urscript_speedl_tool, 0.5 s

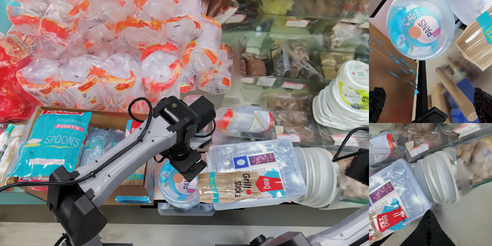R 418 574 202, 11 87 48, 90 12 -42, 0. L -3 679 239, 3 100 -7, 71 -7 -70, 93. Camera 1587, 1 88 48, 100 -1 0

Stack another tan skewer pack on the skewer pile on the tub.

speedl(in_tool([0.000, 0.000, 0.000, 0.00, 0.00, 0.00]), a=5) # right
rq_move(255) # right
speedl(in_tool([-0.073, -0.126, -0.013, -0.15, 0.11, -0.66]), a=5) # left
rq_move(0) # left
